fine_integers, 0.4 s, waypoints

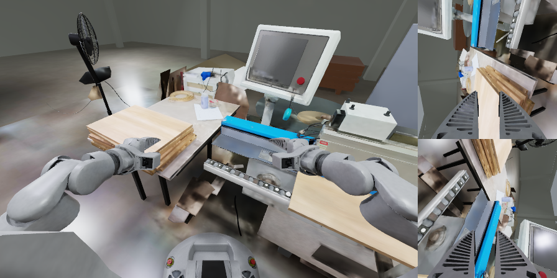R 298 -232 244, 86 18 -47, 46 9 88, 44. L 297 229 244, 86 -19 -47, -46 10 -88, 45. Base. Camera -224 26 665, 81 -1 -59, 0 -100 1
29813,-23178,24432,14209,17480,10514,4408,29690,22893,24421,-14148,17532,-10514,4486,0,0,0

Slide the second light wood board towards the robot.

29811,-23199,24432,14219,17483,10516,4592,29700,22907,24398,-14144,17526,-10509,4580,502,1819,365
